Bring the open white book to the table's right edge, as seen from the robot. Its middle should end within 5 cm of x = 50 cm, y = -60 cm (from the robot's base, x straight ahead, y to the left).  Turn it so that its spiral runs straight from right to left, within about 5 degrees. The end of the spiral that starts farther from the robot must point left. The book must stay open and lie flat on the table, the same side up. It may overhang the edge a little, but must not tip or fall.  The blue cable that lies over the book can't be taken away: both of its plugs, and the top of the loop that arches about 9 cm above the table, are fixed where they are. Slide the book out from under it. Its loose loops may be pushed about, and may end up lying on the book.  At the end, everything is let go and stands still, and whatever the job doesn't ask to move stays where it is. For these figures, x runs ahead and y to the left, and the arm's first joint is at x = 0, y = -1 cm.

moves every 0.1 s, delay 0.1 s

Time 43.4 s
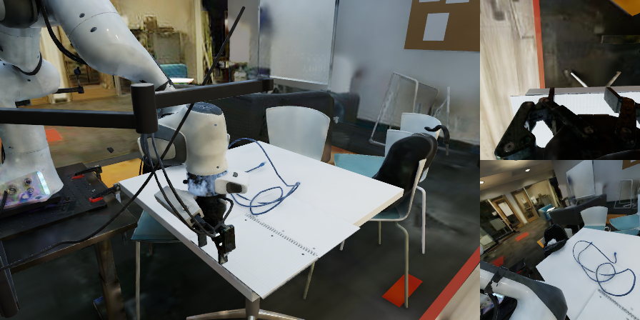C521 R484620404501600497437503578079e399480438

R480496504503497501500
R481498503503498501500
R483497502503498501500
R486495500
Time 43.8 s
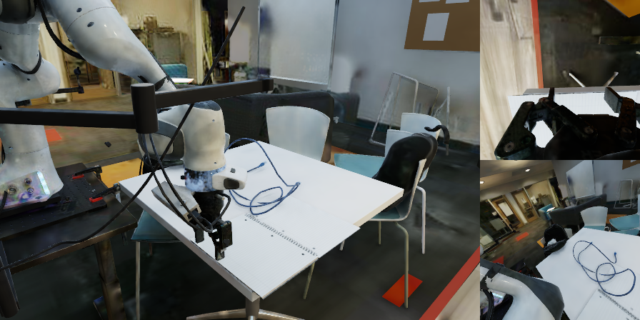C521 R482619405500600498437501578079e397478438

R490494500
R495495501
R498497502
R501500502
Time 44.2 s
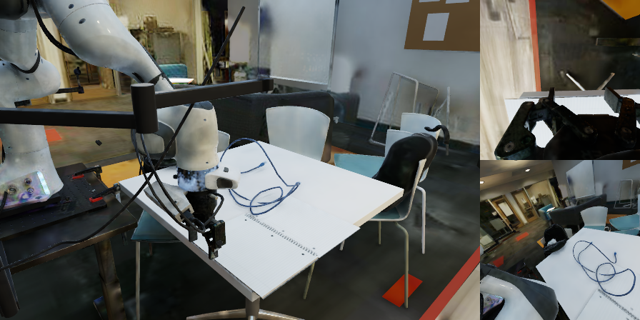C521 R479617405500600500436500577079e395476438

R501501501
R502502499
R501502499
R502502498
R502502498
R502502498
R502502498
R502502498
R502502498
R502502498
R502502498
R502502499
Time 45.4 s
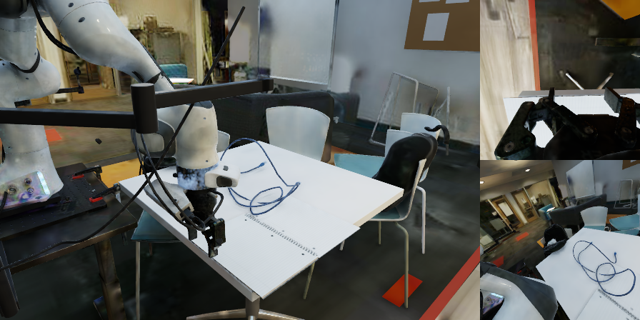C521 R478617405500600500436500576079e395476438

R501502499
hold
hold
hold
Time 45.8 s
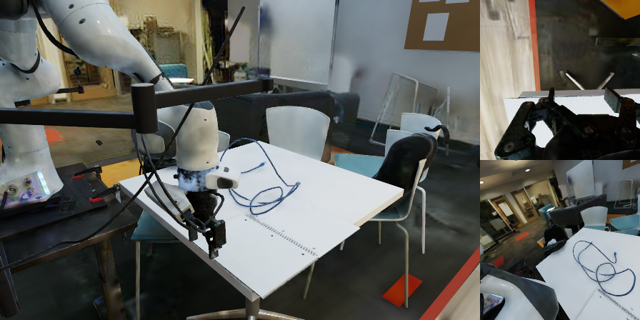C521 R479618405500600500436500577079e395476438

hold
hold
hold
hold
